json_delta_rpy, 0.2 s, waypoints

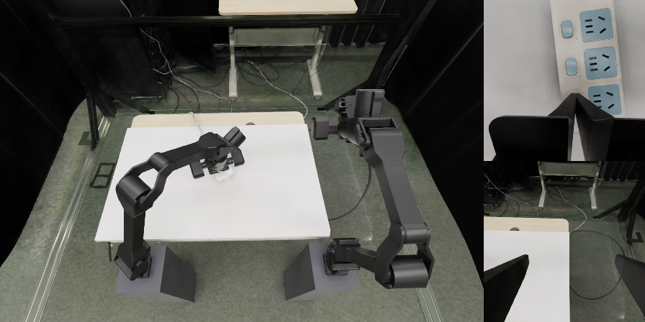R 352 -303 288, 76 2 -65, 4 -100 1, 86. L 342 76 47, 31 13 -94, 33 -94 -2, 0. Camera -139 -17 871, 53 0 -85, -1 -100 -1

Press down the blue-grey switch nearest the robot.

{"right": {"position": {"x": -0.1, "y": 0.0, "z": -0.1}}, "left": {"position": {"x": -1.0, "y": 0.1, "z": -5.1}, "rotation": {"roll": 0.1, "pitch": 0.1, "yaw": -0.1}}}
